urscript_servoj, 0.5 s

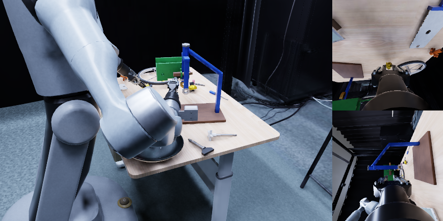R joints -33 34 -49 102 129 -3 -35, 387 17 183, 48 88 4, 1 4 -100, 26. L joints 155 22 -59 -125 95 26 53, 354 304 48, 70 6 -71, 0 100 8, 27. Camera -24 -905 628, 33 81 -49, 93 -38 -1
servoj([-0.5771, 0.5969, -0.8497, 1.7843, 2.2579, -0.0457, -0.6190]) # right
rq_move(190) # right
servoj([2.6990, 0.3873, -1.0237, -2.1780, 1.6513, 0.4497, 0.9235]) # left
rq_move(186) # left

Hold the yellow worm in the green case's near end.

rq_move(191) # right
servoj([2.7536, 0.4325, -1.0349, -2.1381, 1.6509, 0.4991, 0.9288]) # left
rq_move(215) # left
